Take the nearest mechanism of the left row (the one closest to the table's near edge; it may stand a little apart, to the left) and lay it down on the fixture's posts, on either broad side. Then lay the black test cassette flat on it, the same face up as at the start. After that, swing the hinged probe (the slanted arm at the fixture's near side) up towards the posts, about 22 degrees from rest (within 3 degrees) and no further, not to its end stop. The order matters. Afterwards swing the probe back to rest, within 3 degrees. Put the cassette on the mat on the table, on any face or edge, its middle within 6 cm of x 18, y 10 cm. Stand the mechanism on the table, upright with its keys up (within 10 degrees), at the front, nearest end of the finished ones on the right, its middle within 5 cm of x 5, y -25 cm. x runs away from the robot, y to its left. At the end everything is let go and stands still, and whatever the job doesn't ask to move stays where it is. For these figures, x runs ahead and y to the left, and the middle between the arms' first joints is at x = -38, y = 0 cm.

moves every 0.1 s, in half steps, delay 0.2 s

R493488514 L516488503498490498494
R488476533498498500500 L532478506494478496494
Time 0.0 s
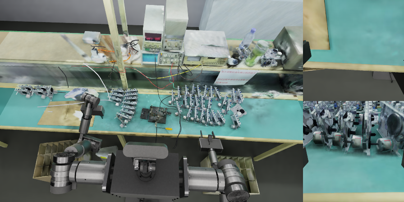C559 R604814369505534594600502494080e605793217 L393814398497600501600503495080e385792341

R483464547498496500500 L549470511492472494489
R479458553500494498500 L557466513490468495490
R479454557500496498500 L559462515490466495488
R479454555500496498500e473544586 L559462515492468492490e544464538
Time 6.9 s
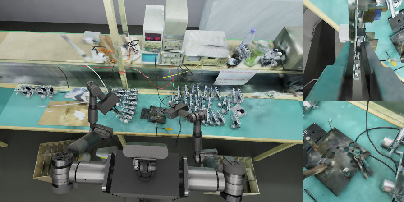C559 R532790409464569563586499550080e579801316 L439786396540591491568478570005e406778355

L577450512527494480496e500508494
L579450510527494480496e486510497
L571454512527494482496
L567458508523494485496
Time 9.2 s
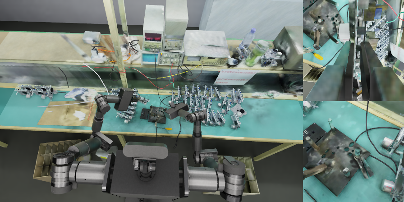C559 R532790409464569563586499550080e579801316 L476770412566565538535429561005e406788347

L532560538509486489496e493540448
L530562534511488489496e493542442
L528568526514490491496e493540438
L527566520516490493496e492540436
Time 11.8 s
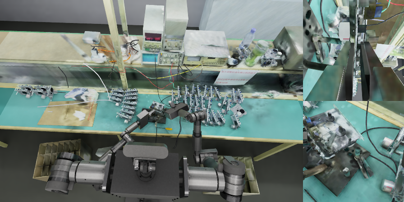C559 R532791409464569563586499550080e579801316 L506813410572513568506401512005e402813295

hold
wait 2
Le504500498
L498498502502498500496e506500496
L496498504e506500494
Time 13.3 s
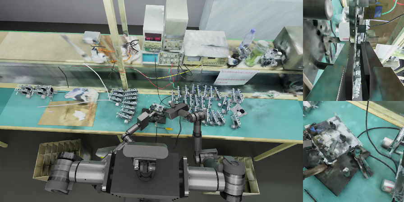C559 R532791409464569563586499550080e579801316 L506816410571512569506401511005e405813292

Le500500498
hold
hold
hold
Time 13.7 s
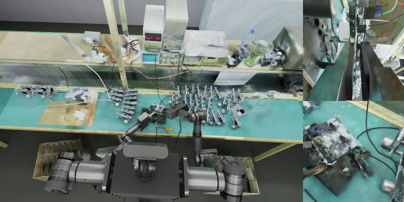C559 R532791409464569563586499550080e579801316 L506816410571512569506401511005e405813291

hold
L500500500500500502538
L500502500500500502538
L500500500500500500521
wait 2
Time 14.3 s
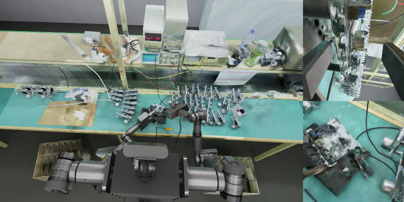C559 R532791409464569563586499550080e579801316 L506816410571513569507401511042e405813291

hold
L491500490
L483498483
L479498479
L469476478502502502500
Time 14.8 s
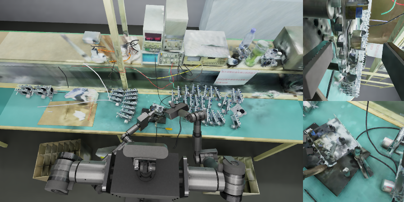C559 R532791409464569563586499550080e579801316 L505815409571512569506401511042e404813290

L459454476502504504500
L471458492509514512494
L490472509515522521494
L493476518517524525492
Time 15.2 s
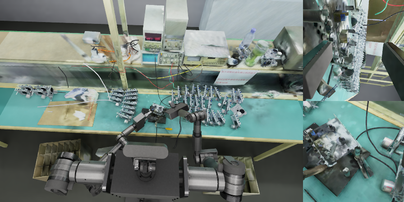C559 R532791409464569563586499550080e579801316 L499810404573513567510401509040e395813291

L493472520517526523494
L491474521519526525493
L491474523520524527494
L491476521517524525492
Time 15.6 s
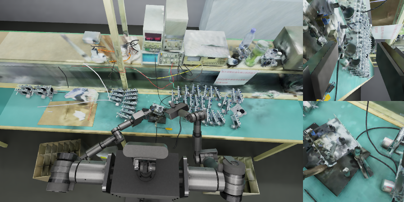C559 R532791409464569563586499550080e579801316 L498805406582519554525403496030e376806313

L491474521519524523493
L489474525519524525492
L491472525517524525494
L489470525519524525493e475394586
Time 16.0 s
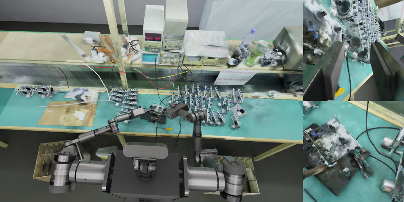C559 R532791409464569563586499550080e579801316 L498800409587528541539411478020e362788337

L489470525519524525494e493422560
L495466522515524521495
L497466522515524521500
L495470522515520519500e514448537
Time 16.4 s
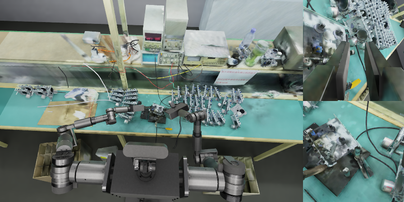C559 R532791409464569563586499550080e579801316 L496796412587540528548423459010e357768354

L497470518513518515500e516462527
L501480510508510508500
L502488506
hold
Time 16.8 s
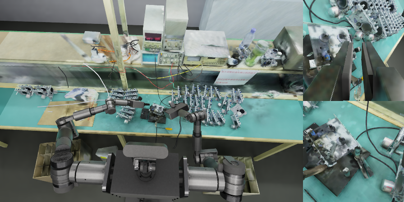C559 R532791409464569563586499550080e579801316 L495792415585549520551435444007e359758362

hold
hold
L500504504502500502500e504500502
L501512516506502508500e512500505
L500522530513506511500e523502509
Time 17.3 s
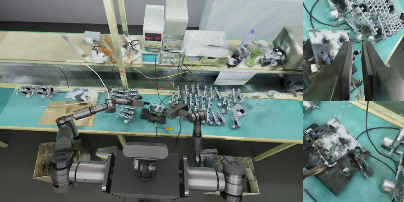C559 R532791409464569563586499550080e579801316 L495791416585549521551436443007e360757363

L500528542517508517500e533506512
L501536550521510523500e543506514
L503540554523512525500e551506515
L501546554524516527500e557506515
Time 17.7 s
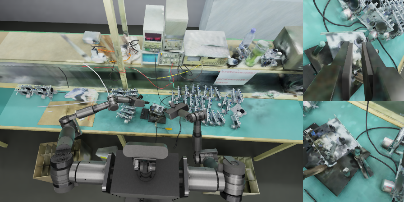C559 R532791409464569563586499550080e579801316 L494798423579557522555448434007e365758364

L501548552524520529500e563504516
L499550546520522531500e569502516
L498550536516524533500e573500514
L501550524514526531500e573498512
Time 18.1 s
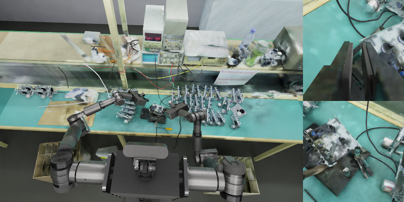C559 R532791409464569563586499550080e579801316 L493809434568569523553475419007e377759368

L501548512512530529500e571498508
L498546502508530528500e568496506
L502540492503530524500e564494504
L501534484499530520500e560492503
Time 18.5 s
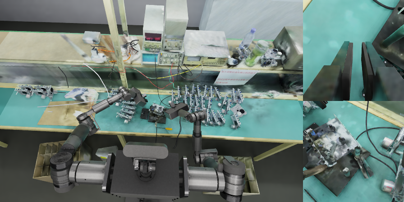C559 R532791409464569563586499550080e579801316 L491821439553583518538496408007e392758370

L503528480497526516500e552492501
L505522480499520512500e542494500
L505514484499516510500e530496500
L501508490498510506500e520496501
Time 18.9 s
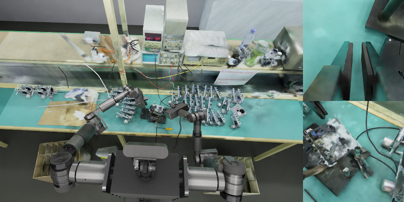C559 R532791409464569563586499550080e579801316 L490829436543590508518500402007e403757370

L504500496e506498500
hold
hold
hold
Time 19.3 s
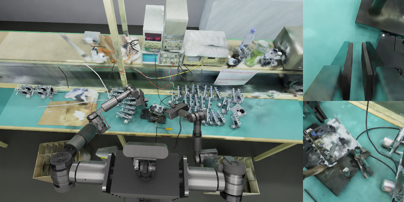C559 R532791409464569563586499550080e579801316 L490830434540591505512500401007e407756370

hold
L506516500e506498500
L516544497e518496499
L516548495e520496499
L506524498e510498499
L500504498
hold
